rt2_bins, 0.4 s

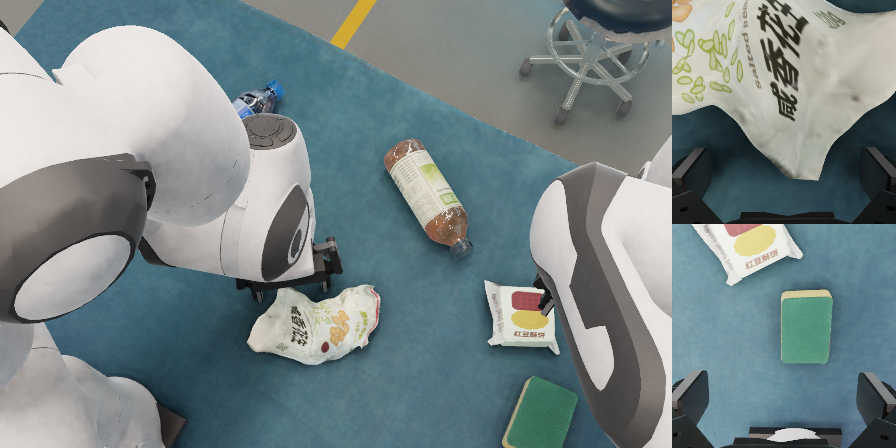R 343 -226 229, -24 -1 -97, 1 -100 0, 85. L 285 126 10, -19 -14 -97, -60 80 0, 85. Camera 30 -77 1008, 35 18 -92, 46 -89 0

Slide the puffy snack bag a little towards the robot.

0 128 128 128 128 128 128 1 113 96 128 132 123 96 0
